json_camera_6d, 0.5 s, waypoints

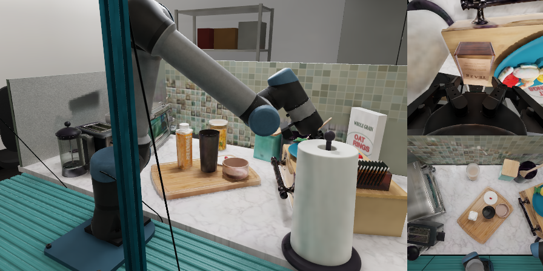R 382 68 849, 55 82 13, 20 -29 94, 80. Camera 527, 0 -95 -30
{"arm": {"position": [0.382, 0.068, 0.849], "rotation": [-0.808, 0.491, 0.325, 0.202, -0.287, 0.936], "gripper": 0.080}}

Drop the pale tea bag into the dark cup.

{"arm": {"position": [0.382, 0.069, 0.848], "rotation": [-0.805, 0.496, 0.326, 0.203, -0.287, 0.936], "gripper": 0.058}}
